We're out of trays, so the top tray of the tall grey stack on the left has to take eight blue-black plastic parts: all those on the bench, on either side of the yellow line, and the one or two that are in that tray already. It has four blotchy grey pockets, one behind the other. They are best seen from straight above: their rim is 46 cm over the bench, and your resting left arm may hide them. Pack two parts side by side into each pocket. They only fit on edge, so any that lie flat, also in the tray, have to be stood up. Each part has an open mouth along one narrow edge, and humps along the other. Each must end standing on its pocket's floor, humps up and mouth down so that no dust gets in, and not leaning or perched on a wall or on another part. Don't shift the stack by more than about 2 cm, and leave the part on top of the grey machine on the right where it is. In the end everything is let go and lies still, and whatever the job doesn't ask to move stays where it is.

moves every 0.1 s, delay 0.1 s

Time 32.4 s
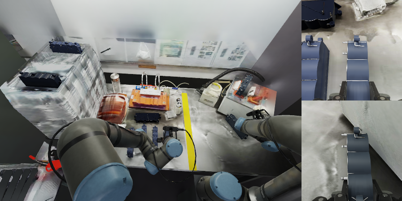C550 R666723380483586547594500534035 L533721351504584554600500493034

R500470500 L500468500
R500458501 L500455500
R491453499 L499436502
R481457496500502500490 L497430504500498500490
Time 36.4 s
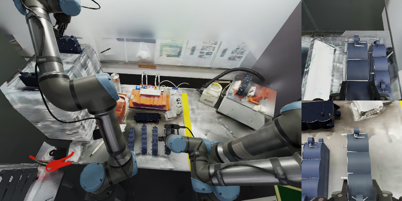C550 R534717350503587550600500494035 L368600446446584503506500600034

L488502504
L494501502
hold
hold
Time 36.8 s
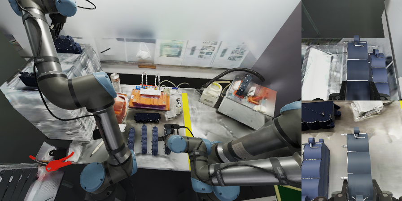C550 R534716350503586550600500494035 L365600447446584503506500600034

R500502500 L500506501
R500504500 L501512501
R500506500 L501517500
R501507500 L502517500
R501508500 L501518499
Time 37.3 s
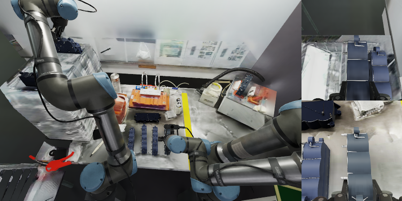C550 R533718350503586550600500494035 L365607447446584503506500600034

R501508500 L501519498
R501508500 L500517497
R501508500 L500516498
R501507500 L499514499
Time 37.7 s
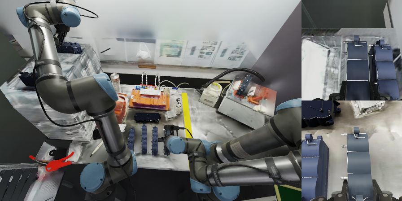C550 R533721350503586550600500494035 L366613446446584503506500600034

R501507500 L500512499
R501504500 L500510499
R501502500 L500509499
L500506500
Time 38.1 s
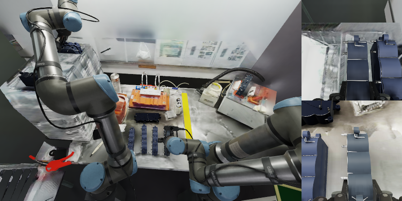C550 R533722350503586550600500494035 L366617446446584503506500600034

hold
hold
hold
R500500500500500500516 L500501500500500500514
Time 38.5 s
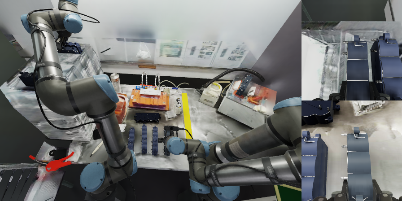C550 R533722350503586550600500494035 L366617446446584503506500600034

R501501500500500500516 L500500500500500500506
R501501500500500499516 L500500500500500500506
R500501500500500500509
hold
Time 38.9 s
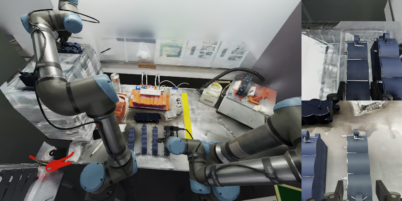C550 R534722350504586550600499494051 L366617446446584503506500600040

hold
hold
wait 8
R500493500 L500494500
R500487500 L500487500
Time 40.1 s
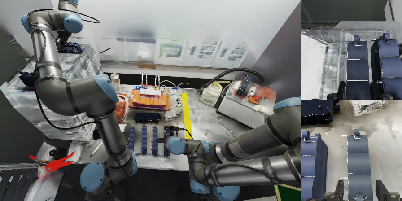C550 R534721350503586550600500494050 L366616446446584503506500600040

R500469500 L503474500
R500457500 L505466499
R510446501499500500500 L518470495500503500500
R520446502498500500500 L529480490499506500500
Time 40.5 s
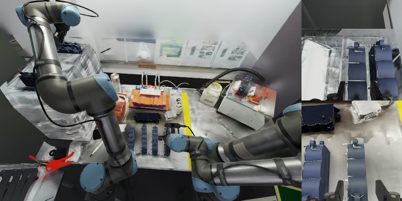C550 R535709350503587550600499494050 L367607446446584504506500600040

R542457503496500500507 L549492482499510499506
R556468504494500501507 L560493478500512499506
R568479505493500501512 L570497474500515499511
R570482505493500501505 L571496474500515500505
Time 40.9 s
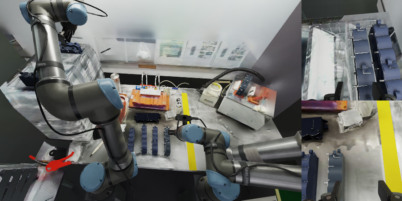C550 R553696350503590544600499494057 L387605438448585510521501598046

R570483505493500501510 L571497474500516500509
R571483505493500500505 L571497474500515500505
R571483506493500500510 L570502472499516499508
R572483506493500500505 L570506471499515499500
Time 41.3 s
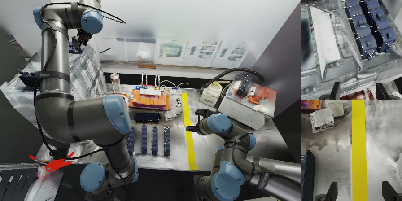C550 R578691351503593536600499494068 L412605427451585519539502592055

R571483506493500501510 L567515469499516499506
R571484505493500501505 L566520469500515499500
R571484505494500501510 L561529468500516499500
R571484506494500500505 L558534468500515499500
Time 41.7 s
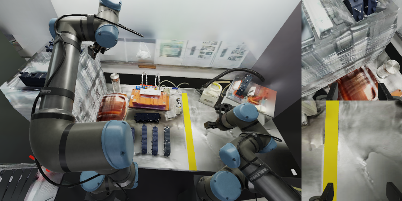C550 R604685352501596527600500494078 L436612415457586526556503583061

R564485505494500500509 L553541467500515499500
R556487505494500500500 L552543467500515499500
R538491503496500500505 L550545467500515499500
R526494502 L551545467500515500500
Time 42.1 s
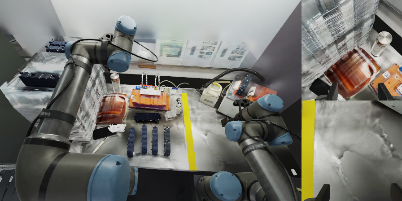C550 R626680354501598520600500494087 L456630401464587534572503569061

R510497500 L550545467499515499500
R505498500 L551545467499515499500
L550545467499516499500
L551546467500515499500
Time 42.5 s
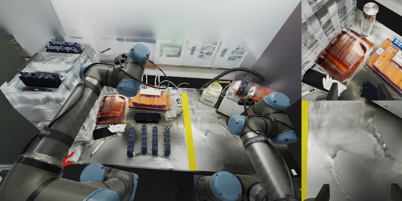C550 R628680353501598520600500494088 L474646389472588539584503554061

L550546467500516499500
L551545467500515499500
L550545467500516499500
L551545467499515499500
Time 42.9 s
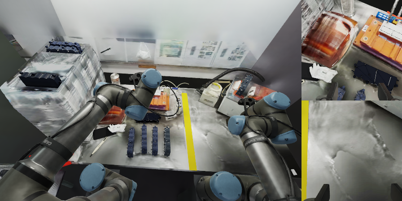C550 R628680354501598520600500494088 L492663376481589542593502537061

L550546467499515499500
L551546467499515499500
L550547467500515499500
L550547467500515499500
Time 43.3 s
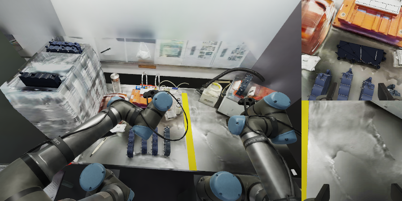C550 R628680354502598520600500494088 L510680364490589544598502518061

L550547466499515499500
L550546466499514499500
L548547469499513499500
L545549472500512499500
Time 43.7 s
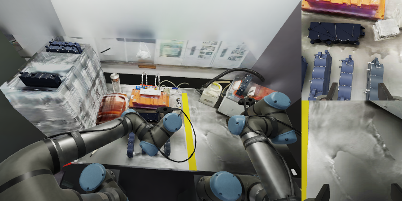C550 R628680354502598520600500494088 L527696352499590544600501501061

L530550484500509499500
L518549492500505499500
L505537501
L502526502
